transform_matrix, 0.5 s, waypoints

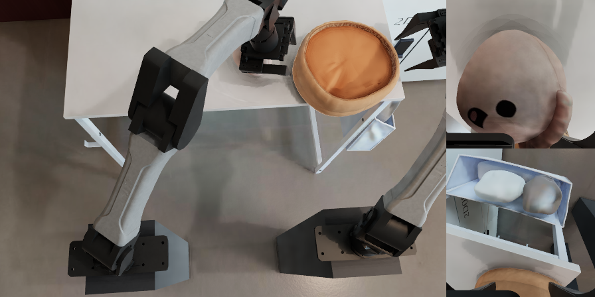R 407 -402 51, 13 29 -95, -96 -20 -20, 74. L 411 -140 49, 12 -29 -95, 95 -24 20, 74. Camera -35 38 789, 31 -1 -95, -6 -100 0
right matrix: 0.246 -0.960 0.132 0.407 -0.935 -0.198 0.295 -0.402 -0.257 -0.196 -0.946 0.051; gripper: 0.074
left matrix: 0.280 0.952 0.124 0.411 0.928 -0.235 -0.290 -0.140 -0.247 0.196 -0.949 0.049; gripper: 0.074

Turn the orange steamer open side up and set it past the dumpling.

right matrix: 0.249 -0.959 0.137 0.408 -0.935 -0.201 0.293 -0.381 -0.254 -0.202 -0.946 0.050
left matrix: 0.280 0.952 0.126 0.411 0.927 -0.234 -0.292 -0.157 -0.248 0.198 -0.948 0.051
